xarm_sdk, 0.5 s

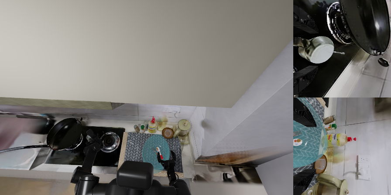R 374 -220 199, 95 16 -27, 16 -99 -2, 105. L 506 531 70, 40 58 -71, 79 -61 -6, 89. Camera -42 -32 1411, 65 0 -76, 4 -100 3
right.set_servo_cartesian([373.6, -219.5, 199.4, -176.6, -74.4, 5.8])
right.set_gripper_position(850)
left.set_servo_cartesian([505.6, 530.6, 69.9, -174.8, -44.7, 48.4])
left.set_gripper_position(720)

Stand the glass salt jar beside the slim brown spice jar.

left.set_servo_cartesian([509.5, 536.4, 62.6, -174.7, -44.7, 48.4])
left.set_gripper_position(328)
